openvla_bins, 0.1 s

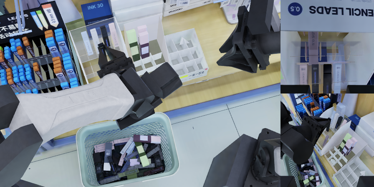R 167 -73 621, -79 2 61, 26 -89 36, 27. L -86 -102 731, -41 -50 76, -88 42 -20, 10. Camera 775, 0 -37 -93

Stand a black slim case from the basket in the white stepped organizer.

128 128 128 128 128 128 92 128 129 131 128 128 128 15
